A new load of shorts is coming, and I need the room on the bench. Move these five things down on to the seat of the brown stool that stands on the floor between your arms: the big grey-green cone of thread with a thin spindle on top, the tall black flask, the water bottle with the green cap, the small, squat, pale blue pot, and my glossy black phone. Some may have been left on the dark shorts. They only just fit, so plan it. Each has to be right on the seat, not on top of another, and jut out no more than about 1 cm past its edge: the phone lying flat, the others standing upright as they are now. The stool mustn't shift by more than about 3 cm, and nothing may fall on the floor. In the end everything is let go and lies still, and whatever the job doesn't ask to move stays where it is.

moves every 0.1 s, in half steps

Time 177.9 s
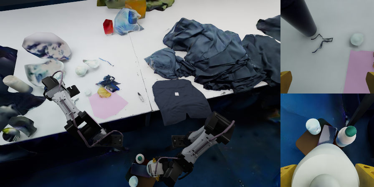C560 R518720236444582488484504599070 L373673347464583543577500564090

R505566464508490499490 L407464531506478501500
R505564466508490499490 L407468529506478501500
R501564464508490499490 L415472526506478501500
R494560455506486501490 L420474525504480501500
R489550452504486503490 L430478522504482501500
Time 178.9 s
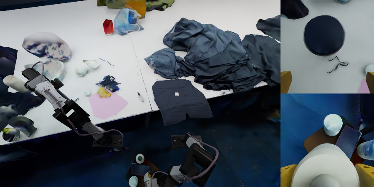C560 R513745215447582480467502594070 L350665352456582535562500578090

R481552449504480501490 L472494514504494501500
R479552451502480500490 L476496515504496501500
R478546456502480500490 L482498514
R477542462502482500490 L484500514
R480534471502486500490 L484498514
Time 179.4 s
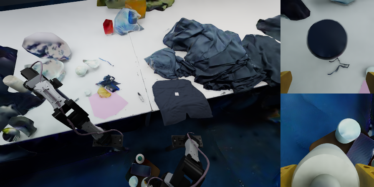C560 R508755206449582474457501590070 L349665352455582535562500579090

R481528477502488500490 L486498514
R482522485502492500490 L488500510
R483516490500494500490 L493500507
R485514492500494500490 L495498505
R487512494 L499498504
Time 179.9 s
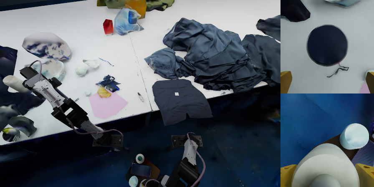C560 R505760201451582472452501587070 L347665353455582535561499580090

R489512494
R489512494500496500490
R489512494
R492508499
R496504501
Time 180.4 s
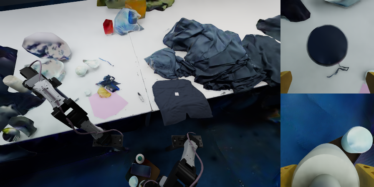C560 R503762200452583471450501586070 L347665353455582535560499580090

R497502504
R497502504
R497502504
hold
hold
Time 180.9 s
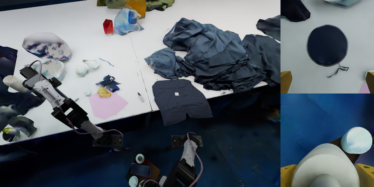C560 R503762200452582471450501586070 L347665353455582535560499580090

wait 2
R499508506 L489512507
R498516512 L476526515
R500520512 L469544520
R502520512 L469550520
R505516509 L474546514
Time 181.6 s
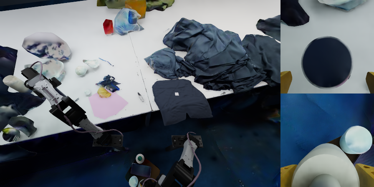C560 R502765201451582471450501586070 L341670358454581536560499580090

R503510505 L480536509
R504510503 L485530506
R502510502 L487526504
R502510502 L490526503
R502508500 L490526503
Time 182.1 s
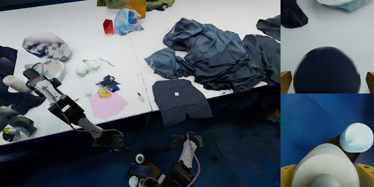C560 R503767202452583471450501586070 L338675360454581536560499580090

R498504498 L492524501
R498504498 L492524501
R498506498 L490524501
R498506498 L492520501
R498504498 L496518497
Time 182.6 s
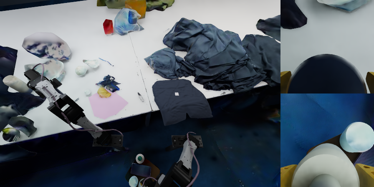C560 R503768202452583471450501586070 L337677361454581536560499580090

L499512496
L499506496
L499508496
L499508496
L499508496
L499508496
L499508496
L501506496
L500506498
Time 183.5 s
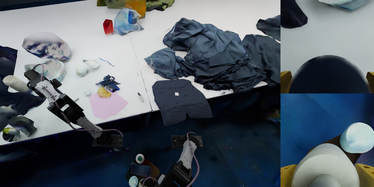C560 R502769202452582471450501586070 L336678361454581535560499580090

L502504498
L502504500
L502504498
L502504498
L502504498
L502504498
L502504500
L502504500
L502504498
L502504498
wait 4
R500502500500498500524 L500498500500500500460
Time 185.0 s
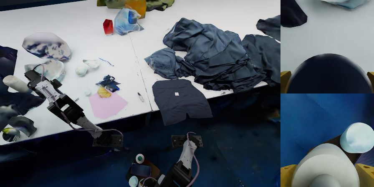C560 R502769202452582471449501586071 L337679361455582535560499580080

R502504500500498500524 L500496500500500500460
R502506500500498500520 L500496502500500500460
R507510509 L498496500500498500460
R510512512 L498494500500498500460
R510512512505500497500 L498492500500498502460
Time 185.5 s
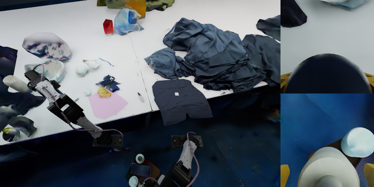C560 R501767200450581469449502586092 L337679361455582535560499580066

R507496507505500497500 L502458498
R502478502 L505424497
R500438500 L505384497
R491392491 L495346503510500514490
R484394482493500505500 L489358509515500520490
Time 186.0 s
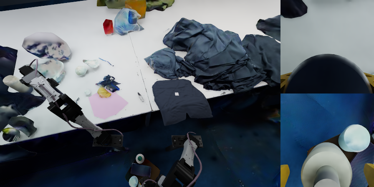C560 R501760200452583472449500586092 L340670358461587530560499580066

R491418491493500505500 L486400510517500521490
R507456507 L489452507510498516490
R512468514 L493474503507498511490
R509462511 L495478503507498509490
R507462509 L500480500507500509490
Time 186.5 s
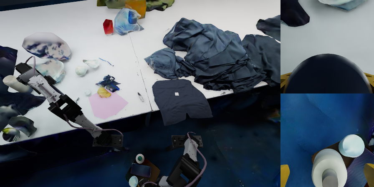C560 R500752199451582470449501586092 L338667359459585532560499580066

R507466509 L500472500507500509490
R509470511 L502466498507498511490
R510472512 L502458498509498511490
R510470512 L503460496509498511490
R509476511 L502452498510500514490
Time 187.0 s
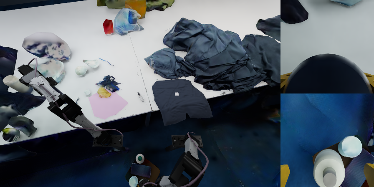C560 R500748199451582470449501586092 L338672360460586531560499580066

R509482509 L502444498510500514490
R510488512 L503438496510498514490
R510488512 L503434496510498516490
R510488512 L503434496510498516490
R511488510 L503436496510500514490
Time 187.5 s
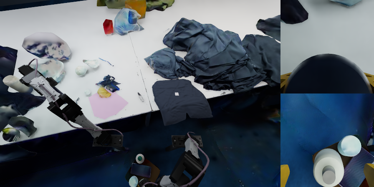C560 R500747200452582470449501586092 L338671360459586532560499580066

R505490507 L504442499510500514490
R503494505 L502458500507500509490
R503500505 L500480500
hold
L497506504
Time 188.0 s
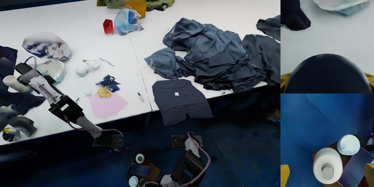C560 R501746200452582470449501586092 L339664359455582535560499580066

L497506504
L495504503
L495506503
L495510503
L497514504
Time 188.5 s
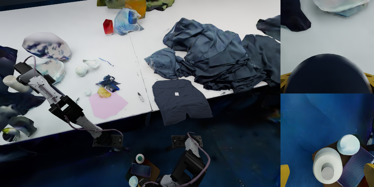C560 R501746200452582471449501586093 L339662359454581536560499580066

L498514502
L498514502
L498514502
L498510502
L500506500
hold
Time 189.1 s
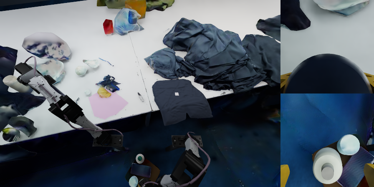C560 R501746200452582471449501586093 L338664359455582535560499580066

hold
hold
R503492508500504500500 L519500497500504500490
R507484519500508500500 L537498493500508500490
R512472532500514500500 L566498487500514500490
R511464540500520500500 L592484481502520502490
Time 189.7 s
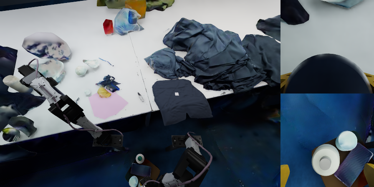C560 R504743204452583472451501587093 L342669357458584533561500579066

R503472535500520502500 L583464487505520507490
R501472538500522502500 L588456490507524507490
R505474547500524500500 L592468491507524505490
R507472549502526502500 L597484487504526501490
R505466549499528504500 L601490488504528501490
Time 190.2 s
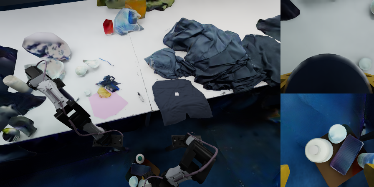C560 R506737212451584477460501592093 L357664354460583539570500571066

R505468551500528502500 L603490488504528501490
R505470551500526502500 L601490488504526501490
R505470551500528502500 L603488488504528501490
R507470553502528502500 L603494484504528501490
R507472553502526502500 L601498484502526500490
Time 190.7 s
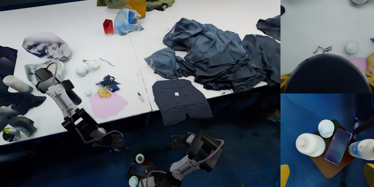C560 R509730222449585485473501596093 L374662352465582546580500560066

R505472553501526504500 L602502482502526498490
R504472555501528504500 L603504482502526498490
R507474553502526502500 L600506482501526496490
R504472555502528502500 L600508482501526496490
R506472555502528502500 L600508482501526496490
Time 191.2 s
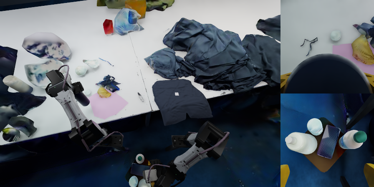C560 R511724231448585491485501599093 L390661349471581550587500550066

R505474553501526504500 L598512479501526496490
R507474553501526504500 L598512478501526496490
R508474556502526502500 L596514477501526496490
R507476553502526502500 L592516479499524496490
R505474553502526502500 L592518477499522496490
